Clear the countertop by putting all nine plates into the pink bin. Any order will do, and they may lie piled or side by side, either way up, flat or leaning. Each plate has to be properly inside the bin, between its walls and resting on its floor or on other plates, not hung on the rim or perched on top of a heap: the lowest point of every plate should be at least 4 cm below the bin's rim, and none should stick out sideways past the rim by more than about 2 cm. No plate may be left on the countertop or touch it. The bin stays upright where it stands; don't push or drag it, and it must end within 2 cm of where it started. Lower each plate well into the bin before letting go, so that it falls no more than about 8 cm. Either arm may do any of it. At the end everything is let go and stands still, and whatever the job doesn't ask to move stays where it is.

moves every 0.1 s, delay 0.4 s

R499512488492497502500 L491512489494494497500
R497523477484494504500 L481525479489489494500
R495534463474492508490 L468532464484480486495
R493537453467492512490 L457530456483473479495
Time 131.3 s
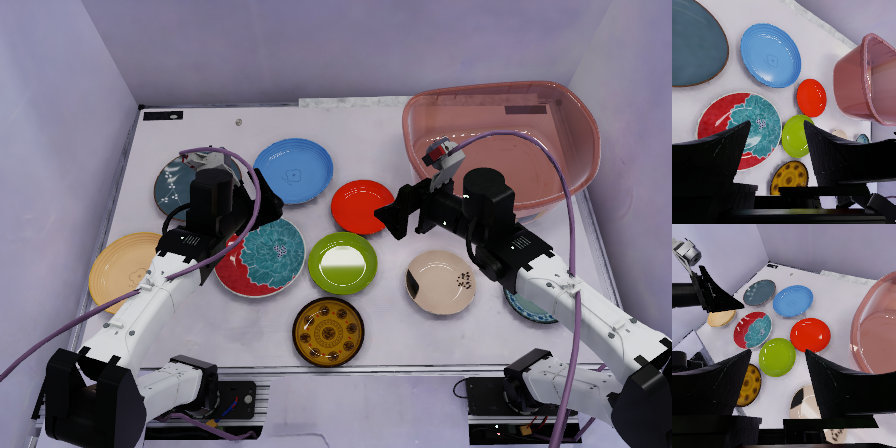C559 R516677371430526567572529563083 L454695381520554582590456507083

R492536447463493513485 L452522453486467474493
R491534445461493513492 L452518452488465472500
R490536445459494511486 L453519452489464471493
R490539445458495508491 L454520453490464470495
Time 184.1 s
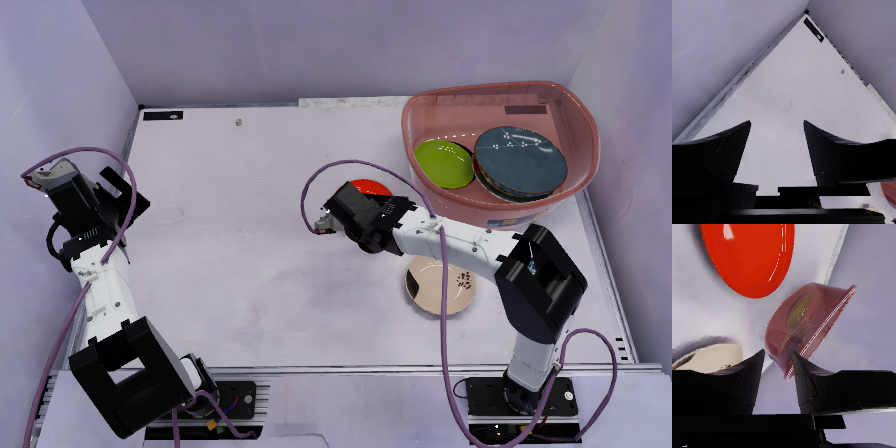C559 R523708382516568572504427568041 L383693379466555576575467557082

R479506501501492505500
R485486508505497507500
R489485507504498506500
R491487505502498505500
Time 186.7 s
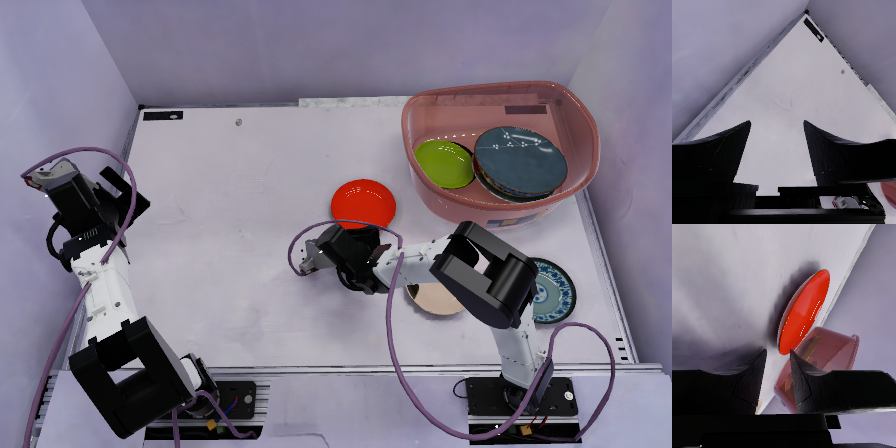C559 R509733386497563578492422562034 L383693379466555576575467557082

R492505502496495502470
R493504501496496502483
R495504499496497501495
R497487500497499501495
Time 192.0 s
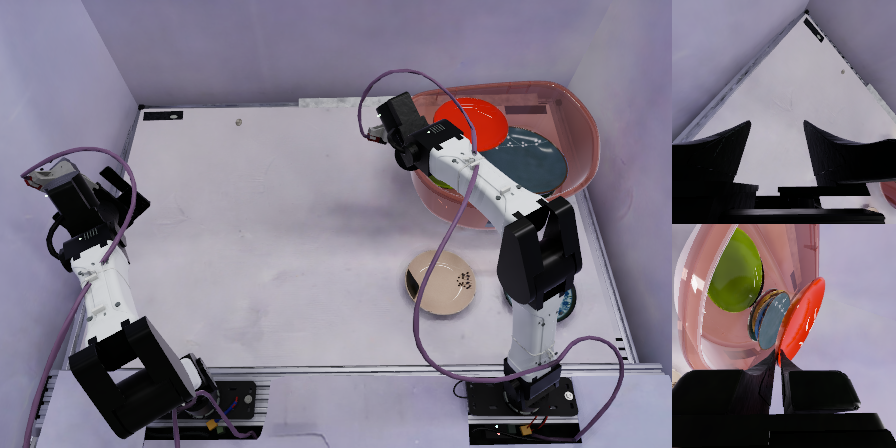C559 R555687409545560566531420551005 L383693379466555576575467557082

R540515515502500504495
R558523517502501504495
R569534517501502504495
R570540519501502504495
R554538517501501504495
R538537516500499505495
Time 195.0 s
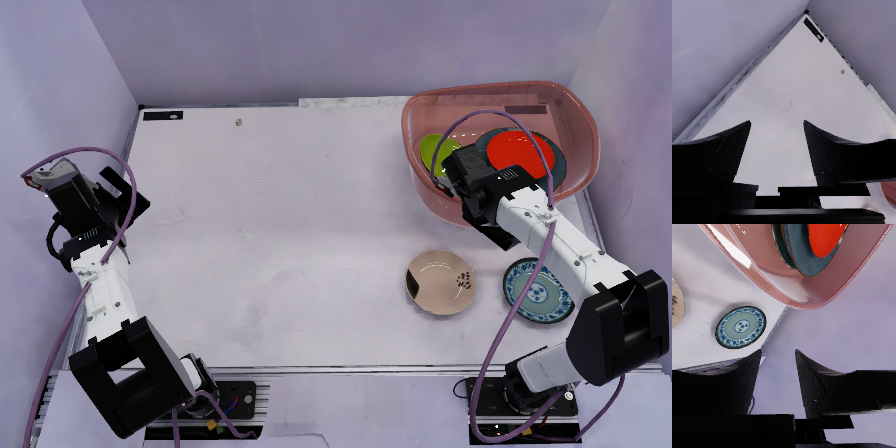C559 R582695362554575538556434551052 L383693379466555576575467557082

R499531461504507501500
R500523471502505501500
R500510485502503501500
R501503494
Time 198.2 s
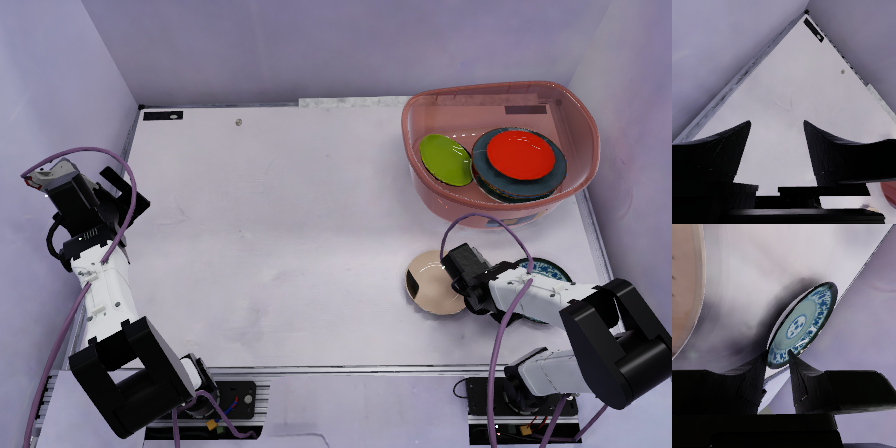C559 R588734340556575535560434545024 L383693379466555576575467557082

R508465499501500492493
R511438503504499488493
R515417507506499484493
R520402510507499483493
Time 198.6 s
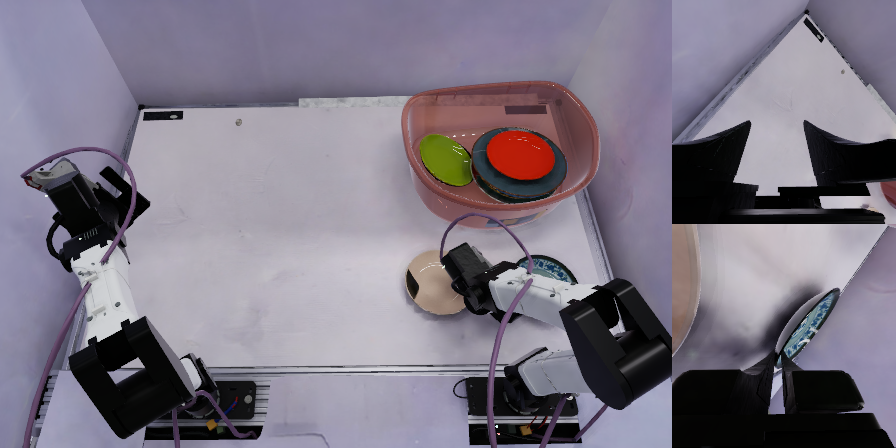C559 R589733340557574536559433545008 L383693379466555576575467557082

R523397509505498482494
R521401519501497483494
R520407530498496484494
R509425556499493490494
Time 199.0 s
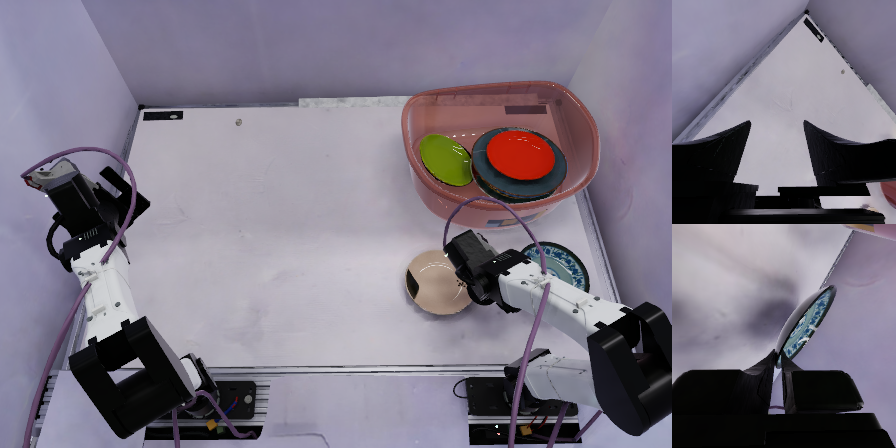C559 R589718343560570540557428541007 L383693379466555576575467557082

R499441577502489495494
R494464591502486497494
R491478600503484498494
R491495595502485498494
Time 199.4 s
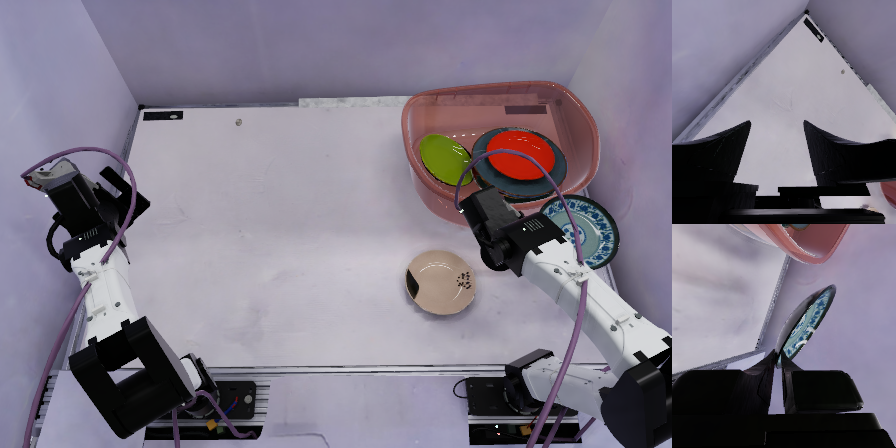C559 R592689352563562546552422535007 L383693379466555576575467557082

R492506589502487498494
R495510566502490499494
R498509547502493499494
R500501523503496499494
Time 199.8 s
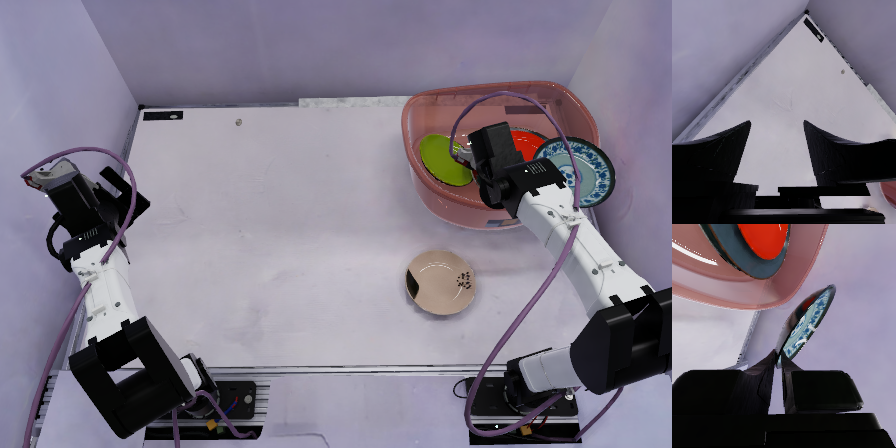C559 R591679377561561551546421539007 L383693379466555576575467557082

R501494509503498500494
R501490505504499500494
R501490504504499500494
R502490504504499500494
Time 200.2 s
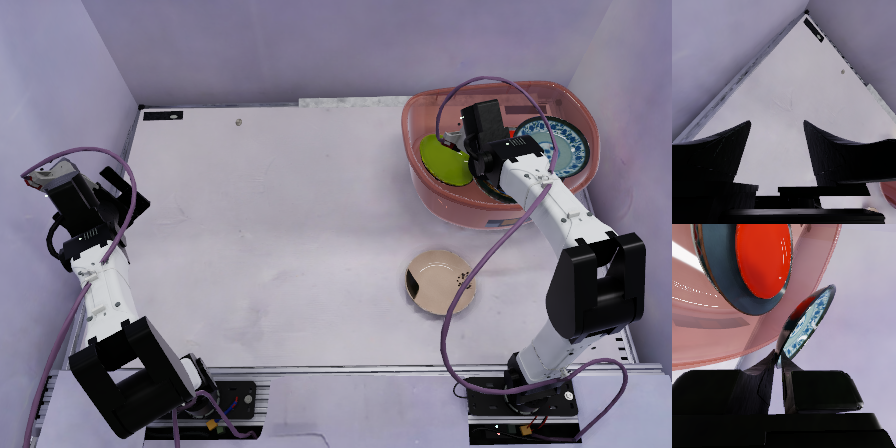C559 R590687395557563553542422547007 L383693379466555576575467557082

R502490504504499500494
R502490504504500500494
R502490504504500500494
R502490504504500500494
R502490504504500500494
R502490504504500500494
R502490504504500500494
R501490504504499500494
R501491504503499500494
R500492503
R500492502
R500493501
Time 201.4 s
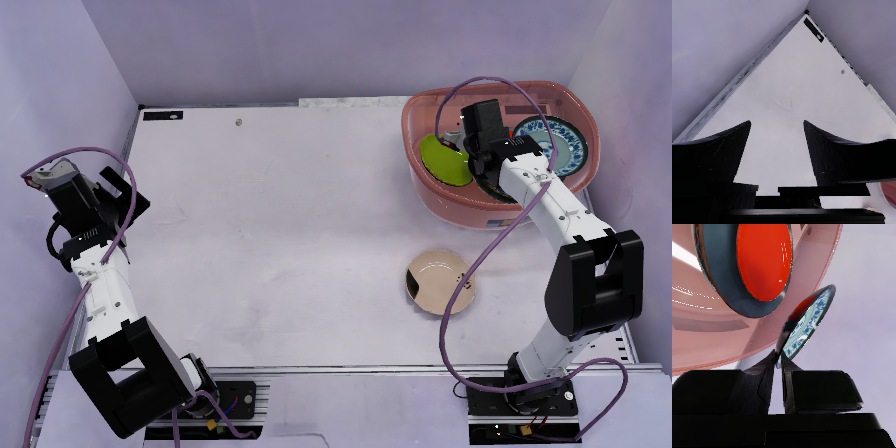C559 R590687395557563554542422546007 L383693379466555576575467557082

R500494501
R500495500
R500495500
R500495500
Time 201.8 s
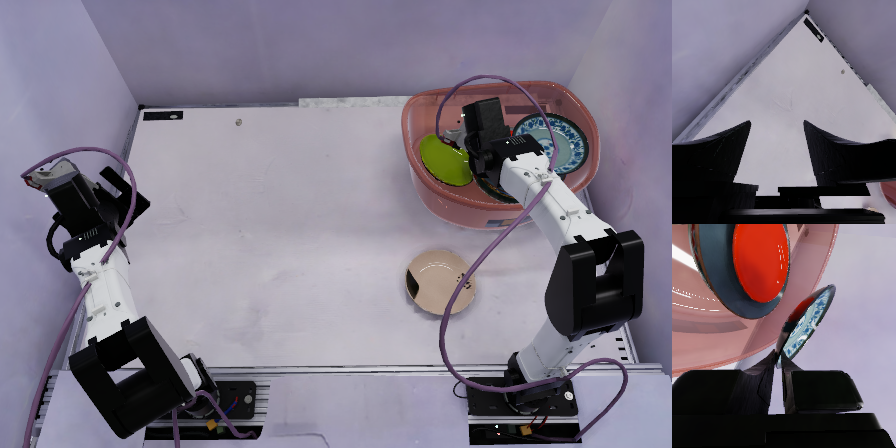C559 R590686396556562554542422546007 L383693379466555576575467557082

R500495500
R500495500
R500495500
R500495500
R500497501
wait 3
R499506516502498502494
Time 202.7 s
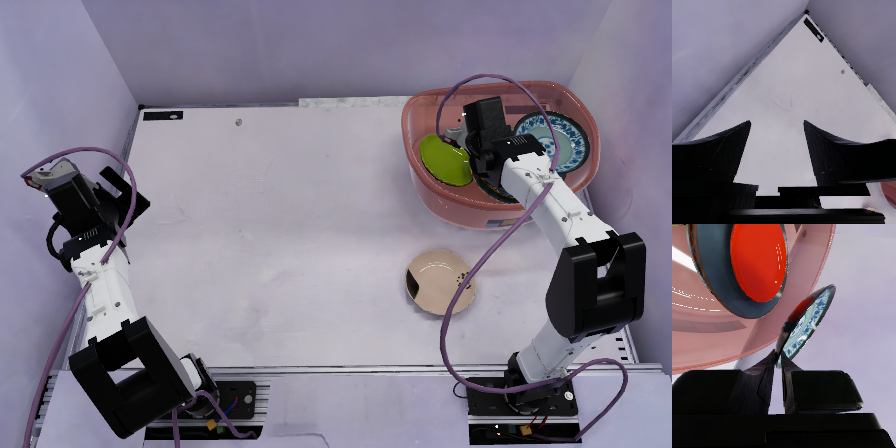C559 R590685396556562555542421545007 L383693379466555576575467557082

R498511531503495505494
R500533549502493506494
R500557563499492506494
R500577560494492504494
R500581552493492502494
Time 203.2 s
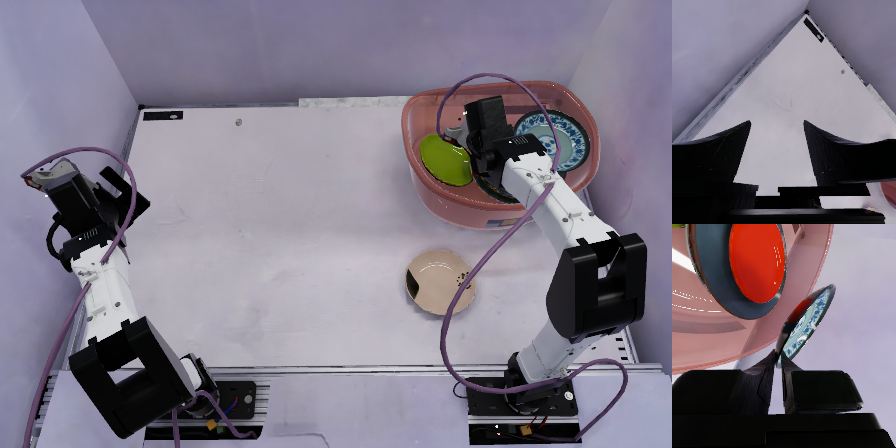C559 R590684397555561557542421544007 L383693379466555576575467557082

R499563536495494501494
R498544526498495501494
R499529517498497501534
R500524511497498501534
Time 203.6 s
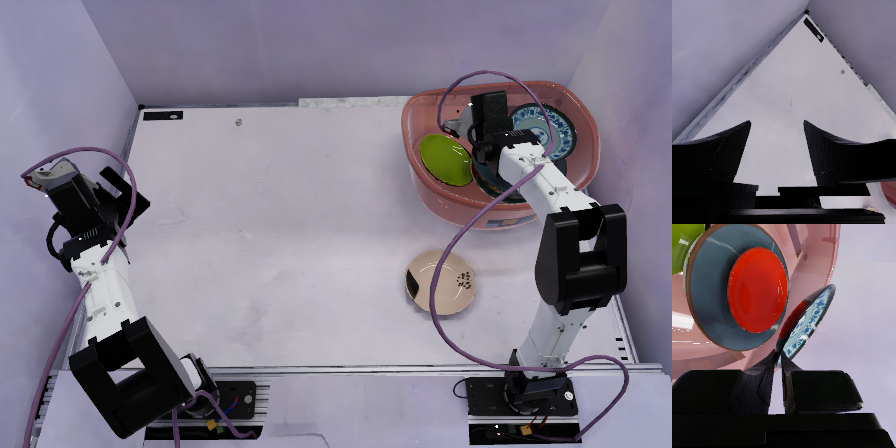C559 R592702413549565557544424549007 L383693379466555576575467557082

R501525506495499501528
R501529501493499501500
R494525481491501500500
R487519463490503499500
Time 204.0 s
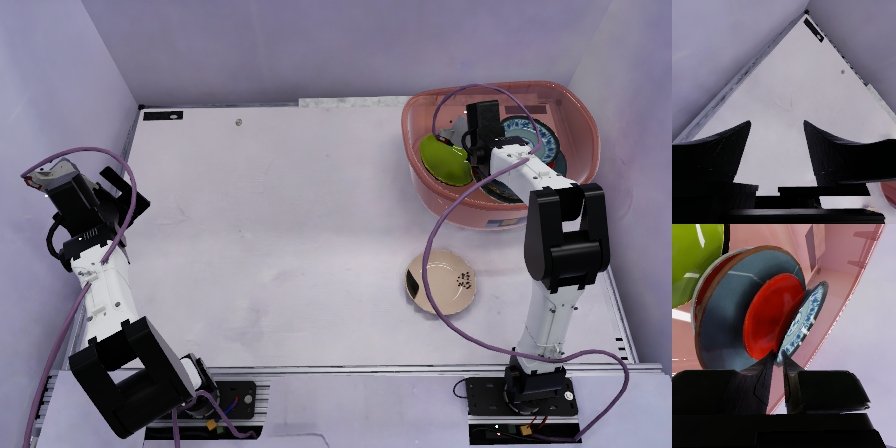C559 R593709419547566558543425551025 L383693379466555576575467557082

R478509458493504507500
R471498456496505514500
R472472467506509525500
R476459475513512533500
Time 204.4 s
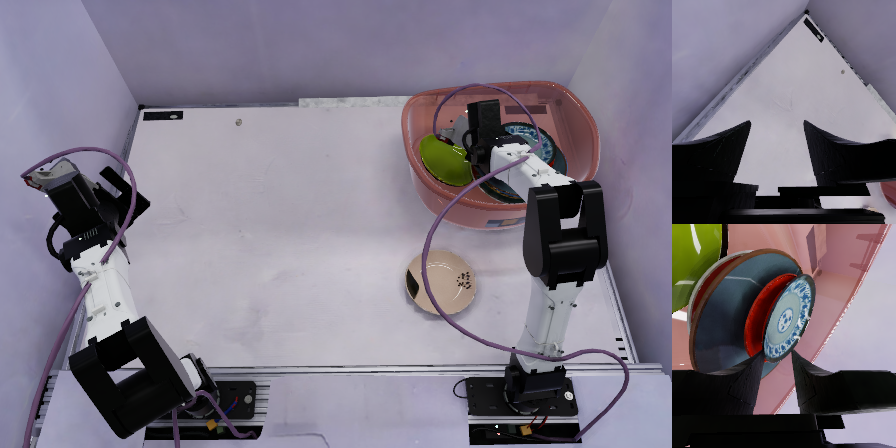C559 R593711419547567558543426551040 L383693379466555576575467557082

R480469467512514538500
R481480460510515540500
R482492449506514542500
R479503441503512542500
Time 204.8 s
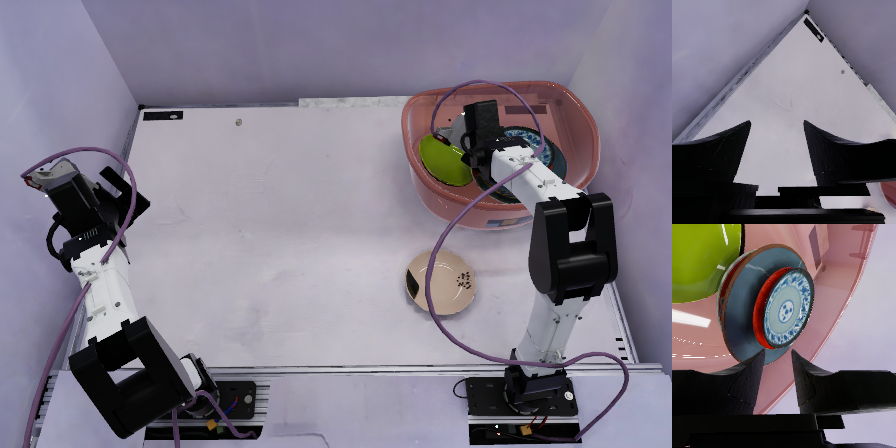C559 R587704412541570559554429546040 L383693379466555576575467557082

R475512436499510544500
R472513436498509545500
R471516436496508546500
R470520436494507547500
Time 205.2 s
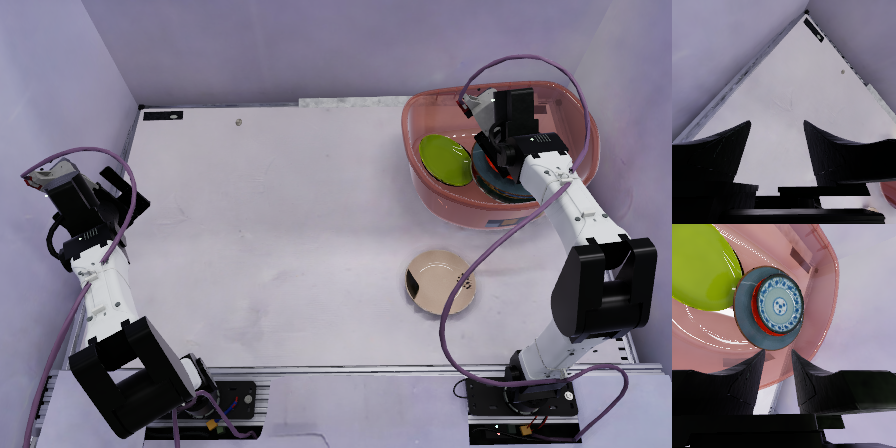C559 R584688403524568569580446525040 L383693379466555576575467557082

R468529438491505548500
R467535440489504548500
R466543443485503549500
R465546446483502549500
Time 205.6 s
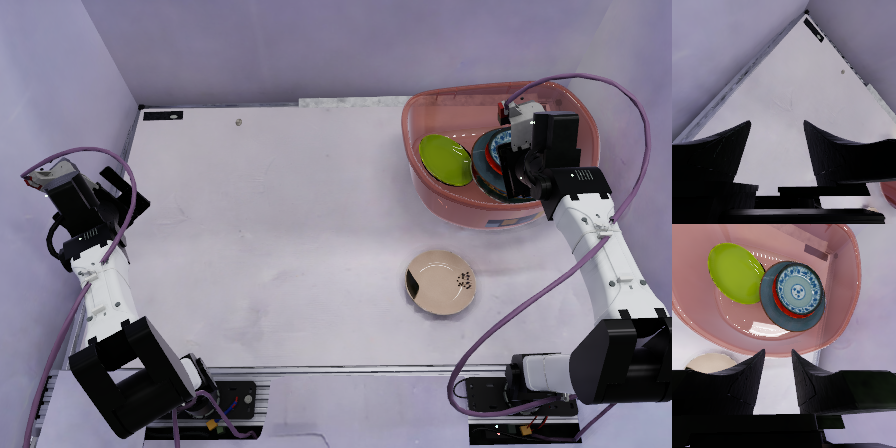C559 R580684386505567574597479513040 L383693379466555576575467557082

R465548449481501548505
R464548449479500547505
R464550450475500547500
R465551450471500548500
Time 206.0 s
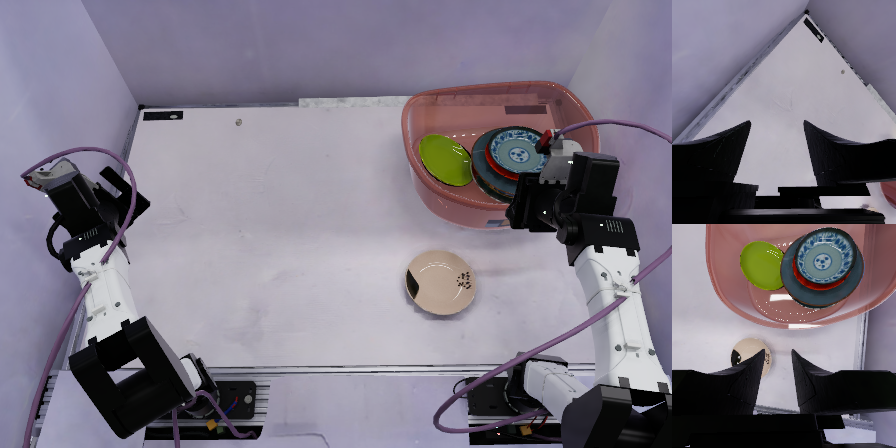C559 R576688369484565574598519505040 L383693379466555576575467557082

R467549450470500545500
R467547449470499542500
R468540451472499538500
R470534455474499534500
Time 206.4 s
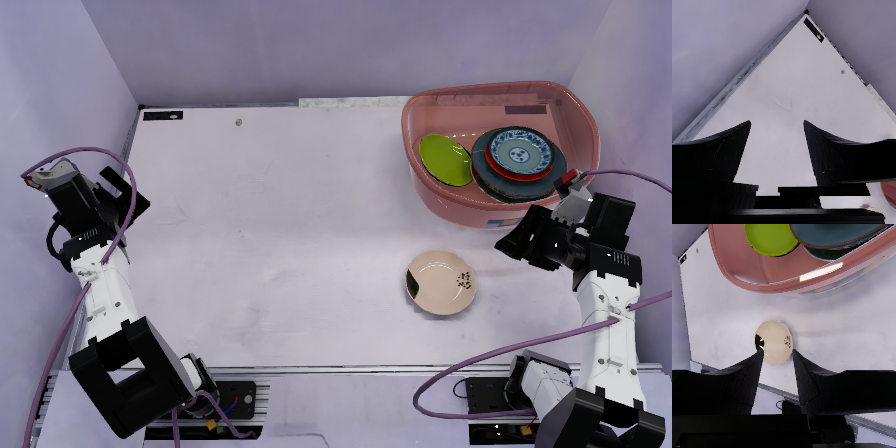C559 R572700357464564567584553494044 L383693379466555576575467557082

R473525463478499528500
R476518470482498523500
R483507482490498514500
R489502491495499508500
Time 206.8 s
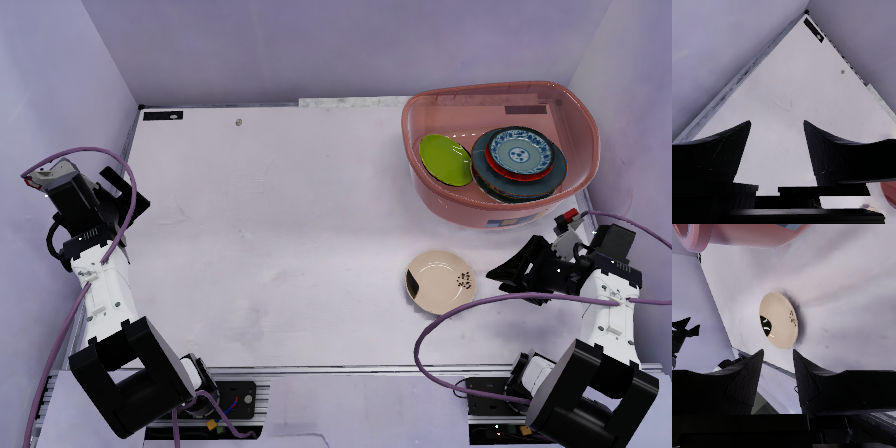C559 R568713346446565554563573474044 L383693379466555576575467557082

R489499493496499507500
R489499492496499507500
R489500492496499508500
R489500492496499508500
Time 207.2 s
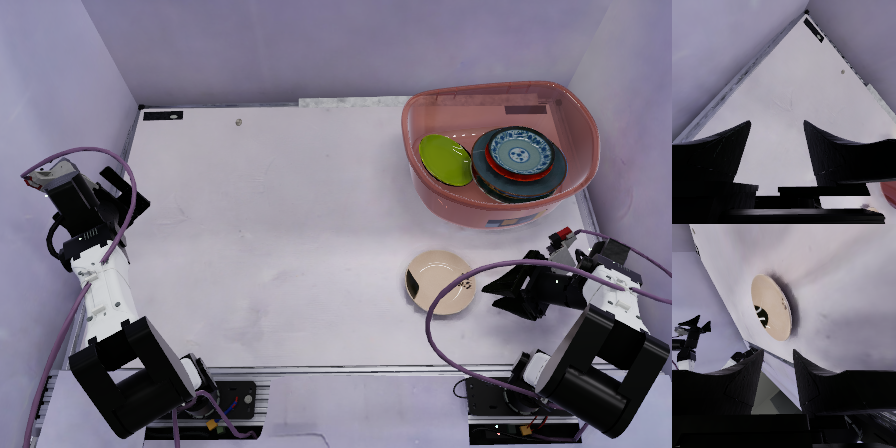C559 R567719341439564546554576465044 L383693379466555576575467557082

R489500492496499508500
R489500492496499508500
R489500492496499508500
R489500492496499508500
R489500492496499508500
R489500492496499507500
R491501493496500506500
R493501494497500504500
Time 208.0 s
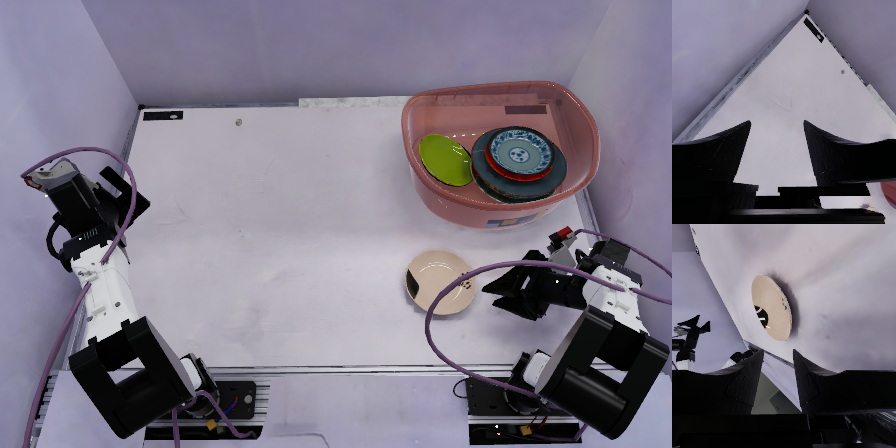C559 R567719342439564546555577466044 L383693379466555576575467557082

R494501495497500503500
R495501495497500502500
R495502495497500502500
R495502495497500502500
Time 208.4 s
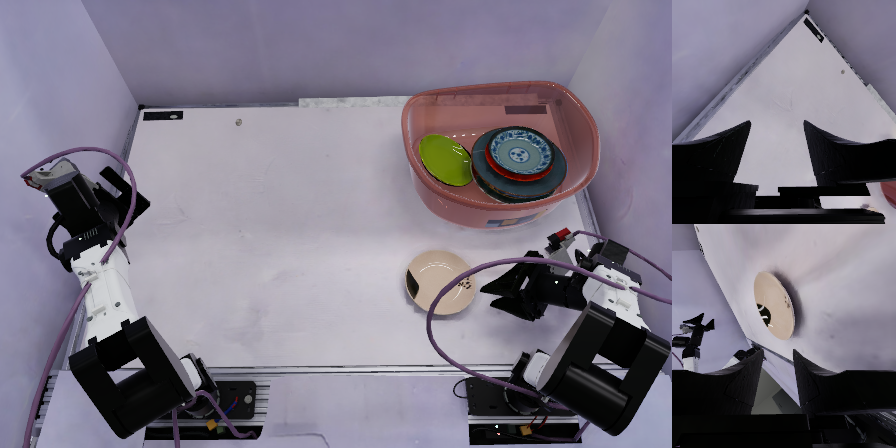C559 R566718341437562546552578466044 L383693379466555576575467557082

R496502496498500502500
R496502496498500502500
R496502495498500502500
R495502495497500502500
R495502495497500502500
R496502496498500502500
R496502496498500502500
R495514495497500502500
R494527494496500503500
R491535498495501503500
R491536505497502502500
R489529514499503498500
R488525520500504496500
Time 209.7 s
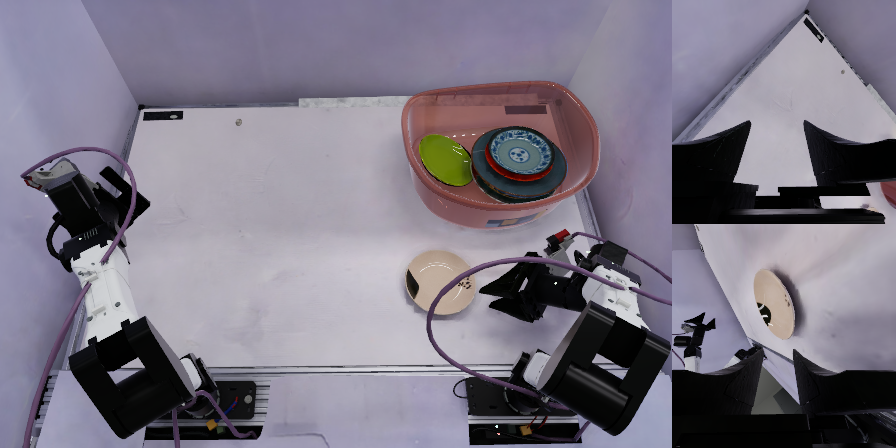C559 R565720340435562545550579464044 L383693379466555576575467557082

R485520523500504496490
R485518524500505496490
R487516520499505497488
R489514516499505497495
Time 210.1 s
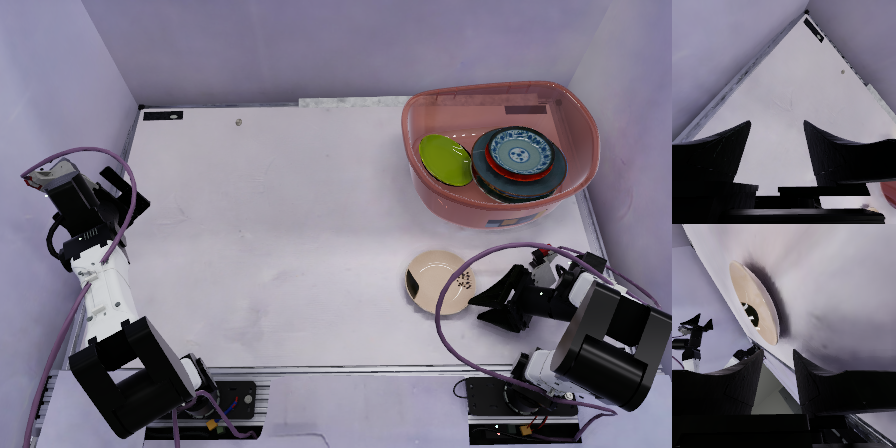C559 R560730339433562541548578460044 L383693379466555576575467557082

R496513510498505496500
R500512504497504496500
R503509503498504495470
R504507504500503495470
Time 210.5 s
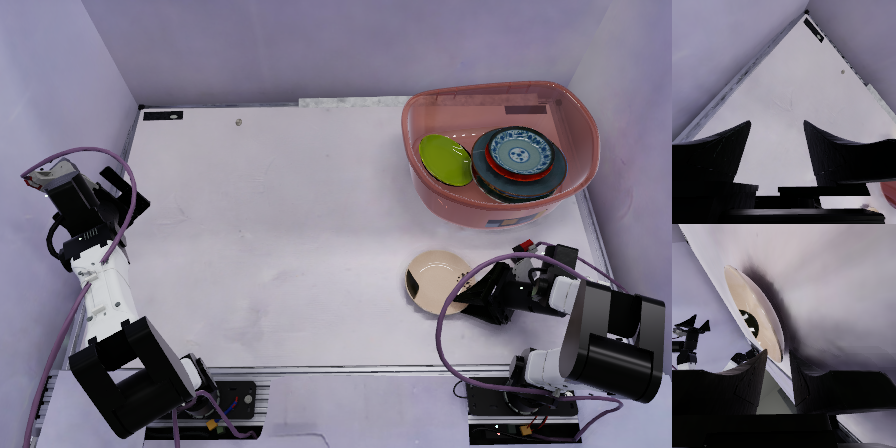C559 R554733343432562540548578461031 L383693379466555576575467557082

R503504503500502496482
R502504501499502496493
R502492502496503496493
R501481503494505496493
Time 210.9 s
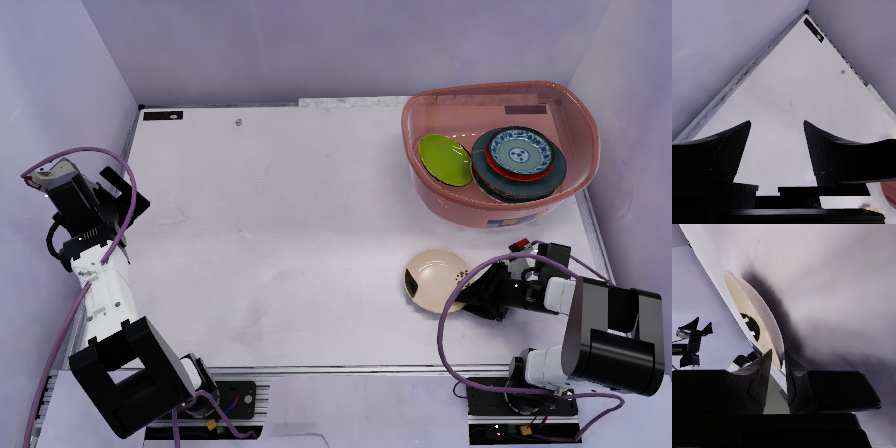C559 R552734345432561541547579460013 L383693379466555576575467557082

R496457506494507496493
R492436511496509497493
R488417515499512498493
R485410515500514499493
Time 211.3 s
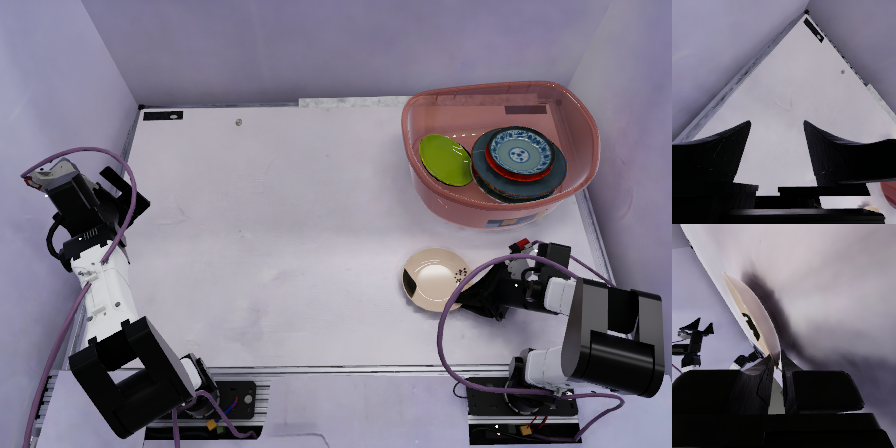C559 R552733344433562540547578459008 L383693379466555576575467557082

R487414523497517499493
R490420532495519500493
R500429554497524500493
R509436572501527500493
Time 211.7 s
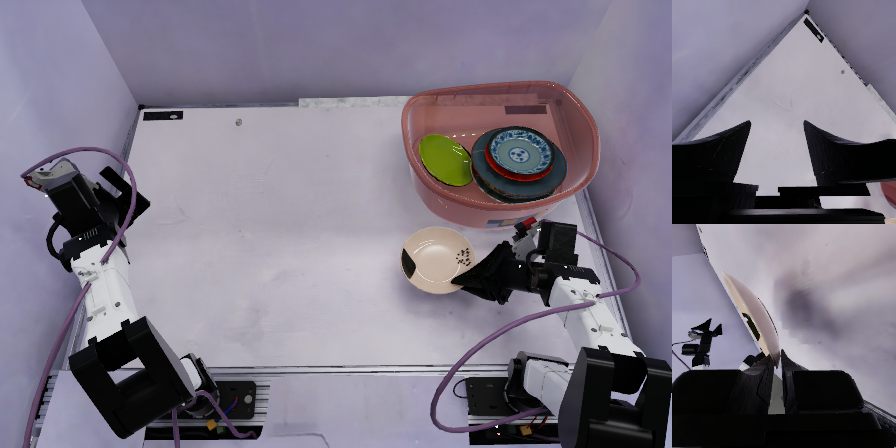C559 R549713349436562546548579461008 L383693379466555576575467557082

R518453588503530499493
R524464597506531499493
R528477601506531499493
R530482602507530499493
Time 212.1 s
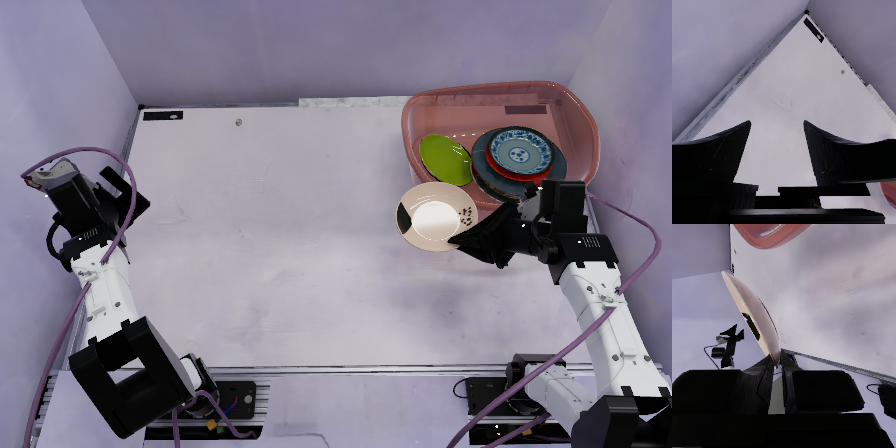C559 R545687359442561554543579456008 L383693379466555576575467557082

R527489594507528499493
R523494586507525498493
R517497565507519498493
R512496549506515499493
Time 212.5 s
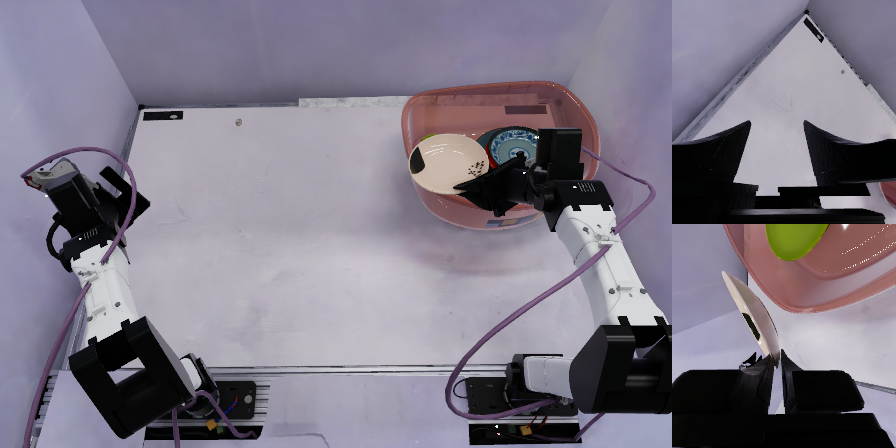C559 R551682384457565563532576443008 L383693379466555576575467557082

R509491527506509499493
R507486512506506498493
R505481509507504498493
R504481509507504498493
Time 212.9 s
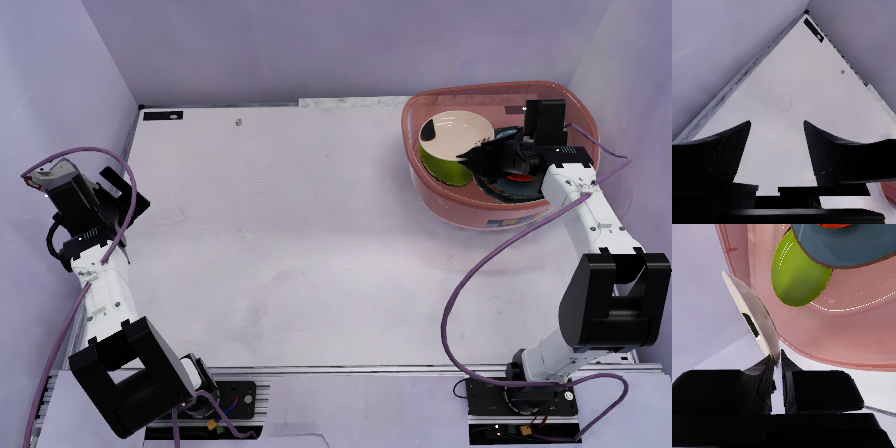C559 R556688404470569566523572435008 L383693379466555576575467557082

R503481509507504498493
R503480509507504498493
R503480509507504498493
R503480509508504498493
R503480510508504498493
R503480510508504498493
R504479510508504498493
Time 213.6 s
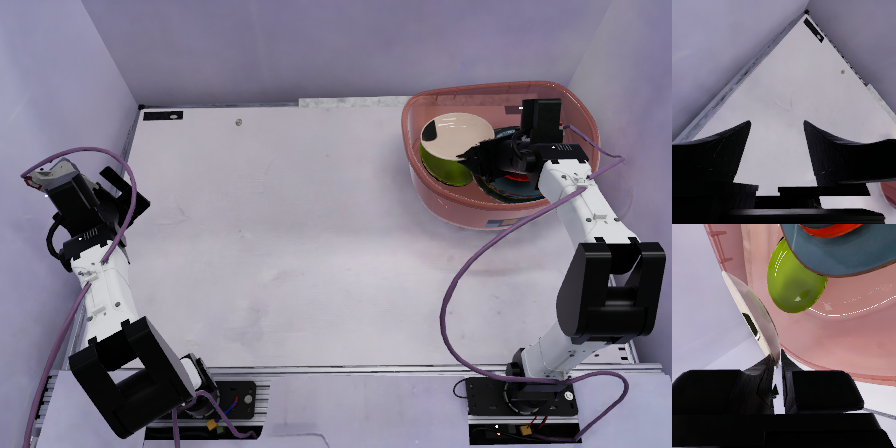C559 R557691405471570565521571433008 L383693379466555576575467557082

R504479510508504498493
R503479510508504498493
R503480510508504498493
R503480510508504498493
R500500500500500500493
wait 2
R502498503
R503497505503501498493
R503497506503502498493
R503497505503502498493
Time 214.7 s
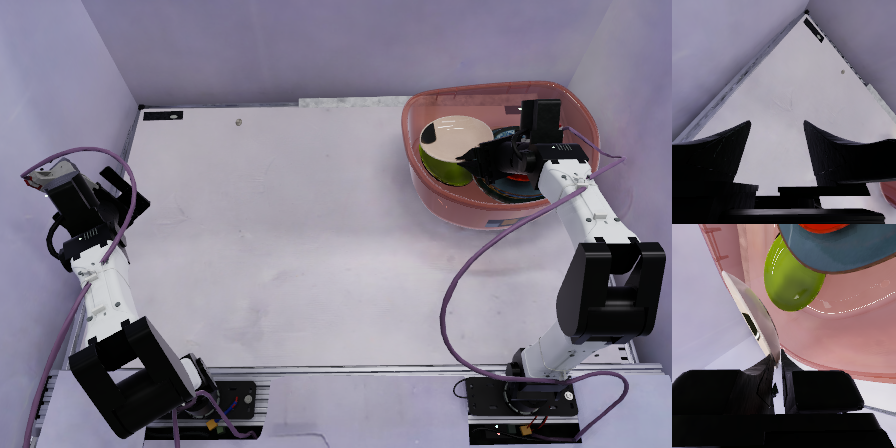C559 R556691404470572563521569431008 L383693379466555576575467557082

R504492508505503498493
R505482513509504497493
R506477516511505497493
R506477516511505497493
R505477515510505497493
R504477514510504498493
R504478513509504498493
R503478513509504498493
R503478513509504498493
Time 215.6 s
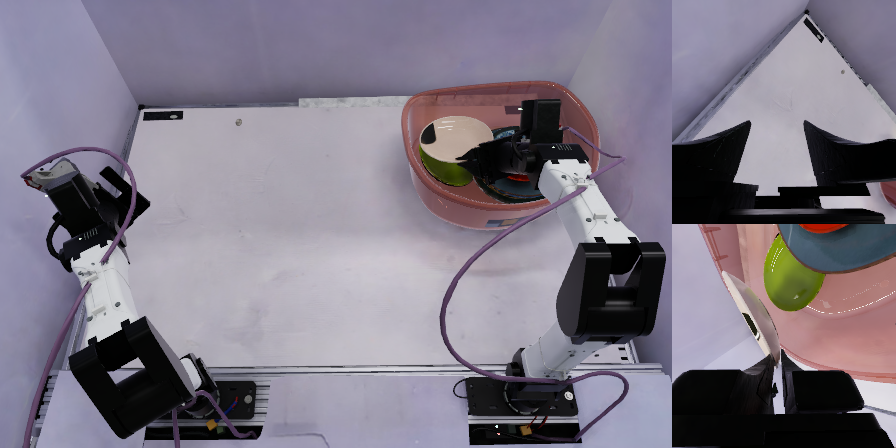C559 R556691404471571564522570432008 L383693379466555576575467557082

R503478513509504498493
R503477513509504498493
R503477513509504498493
R503478512509503499493
R503480511508503499493
R502481510508503500493
R501481509508503500493
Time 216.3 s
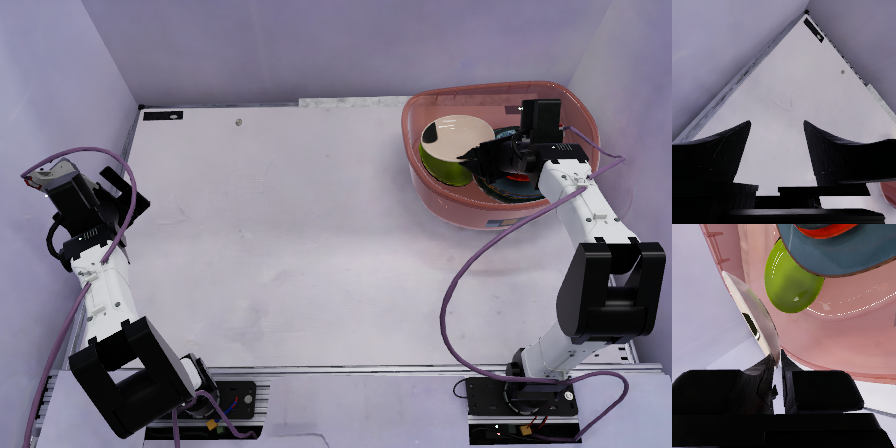C559 R557691405473571565522570432008 L383693379466555576575467557082

R502481509507503500493
R502482508507503500493
R502483508507503499493
R501482507507502499493
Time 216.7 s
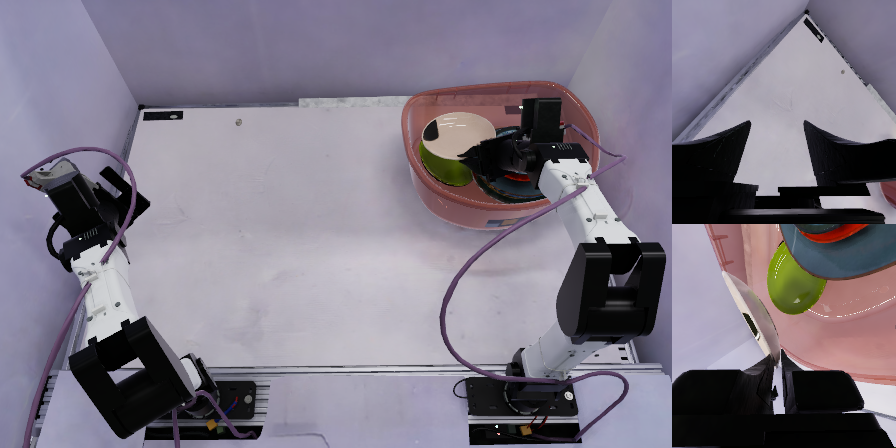C559 R557690406473570566522571433008 L383693379466555576575467557082

R501483507507502499493
R502483507507503500493
R501483507506503500493
R501483507506503500493
R501483507506502500493
R502483507506503499493
R502483507506502499493
R501483507506502500493
R505488519511504501493
R508493531516505502493
R514514546513509500493
R520540555506512498493
R516560544492512495493
R509564528483510494493
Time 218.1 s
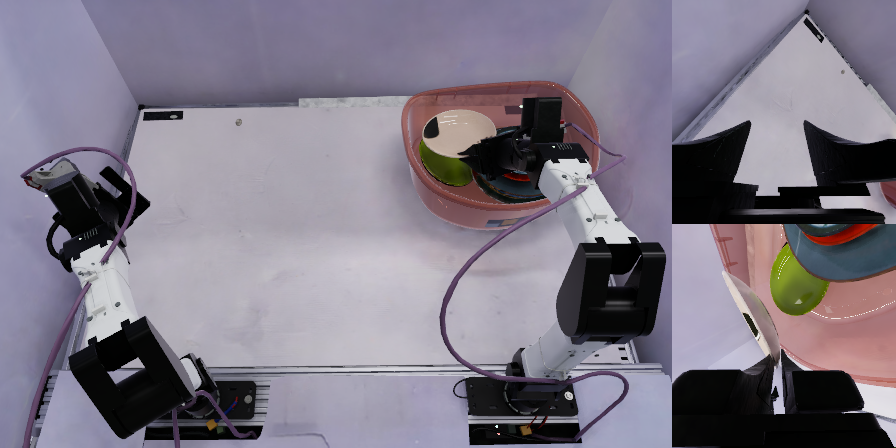C559 R557689407473568568521573435008 L383693379466555576575467557082

R504538518487507494493
R501518513492505495493
R499509508496504497533
R500509506497503498533
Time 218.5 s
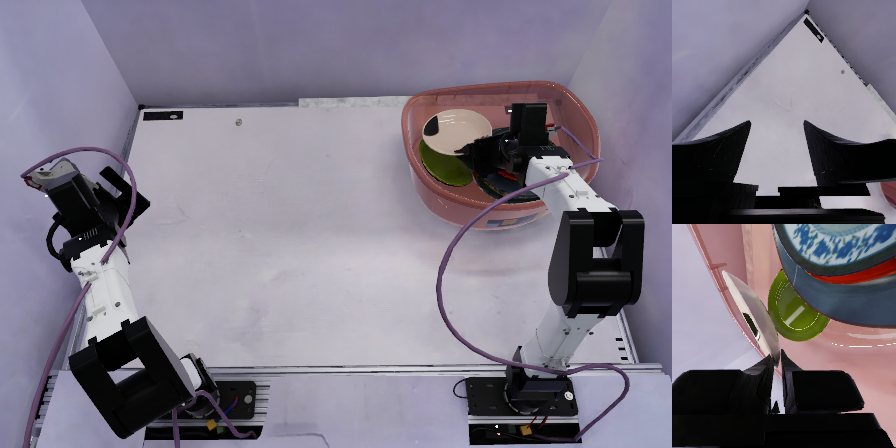C559 R560705418478571567519571432008 L383693379466555576575467557082

R501509503497503498528
R502510501496502498500
R504507487496501499500
R506503474495500499500
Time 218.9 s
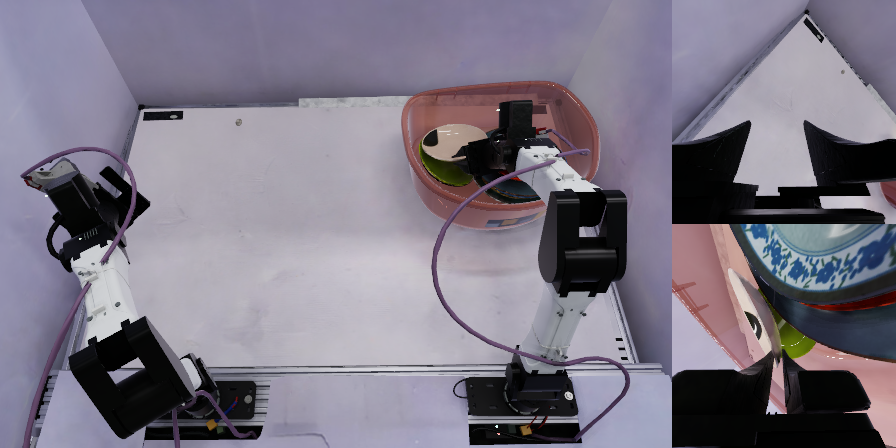C559 R560713421483577561519564425025 L383693379466555576575467557082

R510489465496500500509
R513472458498499501509
R524446463506501503522
R533432465510503503516
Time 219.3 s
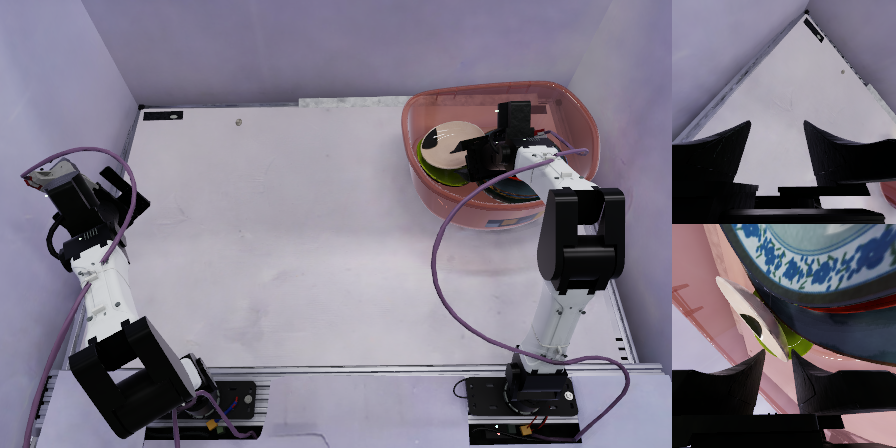C559 R560715420483579559519562424039 L383693379466555576575467557082

R540436461513505503526
R542443456514505503516
R540457455514505502515
R537463459515505501505
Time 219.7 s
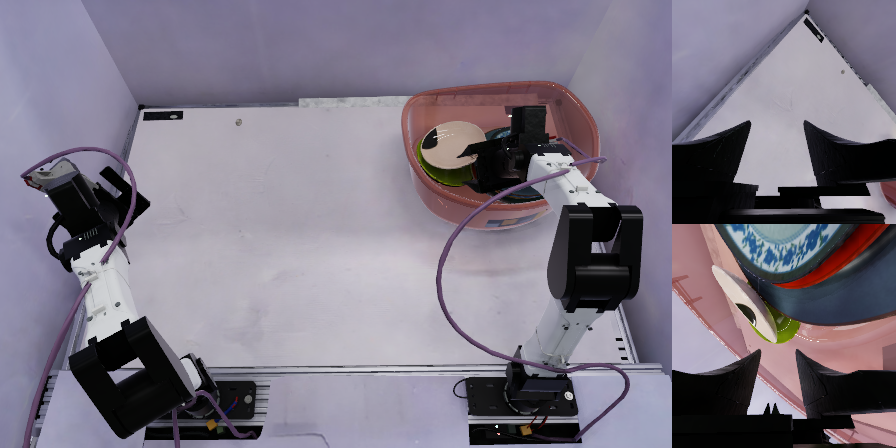C559 R564706411481578560518562424058 L383693379466555576575467557082

R526474470512503500500
R518481480510502499500
R509488493506501499500
R505495500503502499500
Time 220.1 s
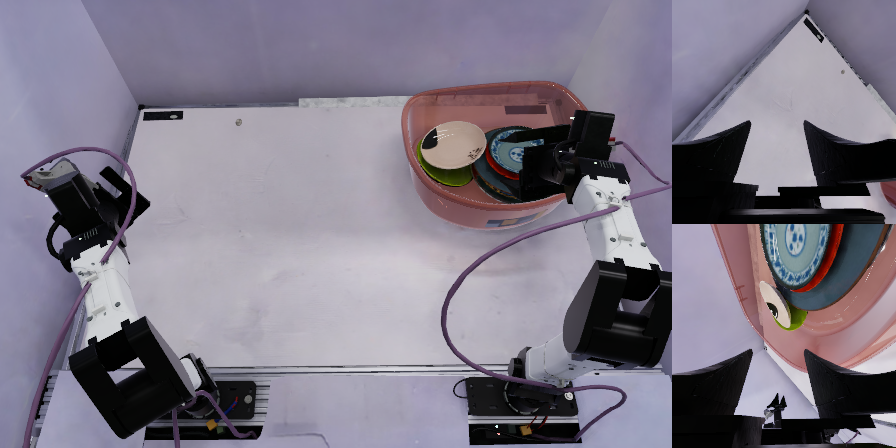C559 R579687399484566573510575434081 L383693379466555576575467557082

R503498501
R503498501
R503498501
R503498501
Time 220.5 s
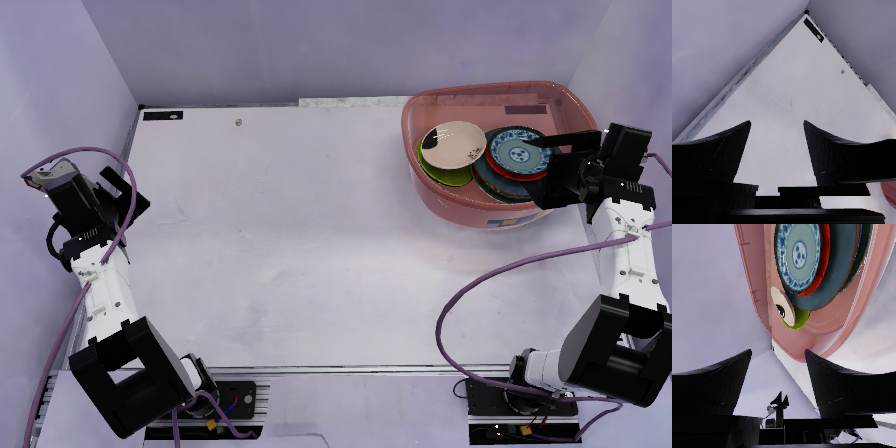C559 R585680393487560579507580440082 L383693379466555576575467557082

R502498501
R502498501
R502498501
hold
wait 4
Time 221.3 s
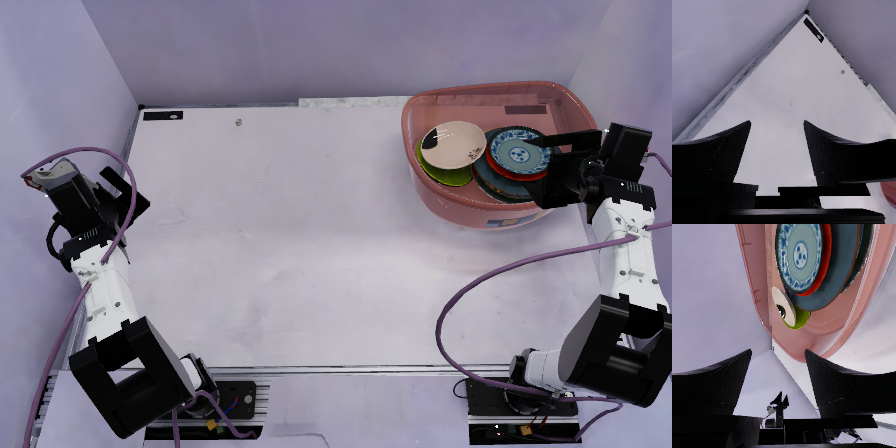C559 R585680394487559579507580441082 L383693379466555576575467557082

hold
hold
hold
hold
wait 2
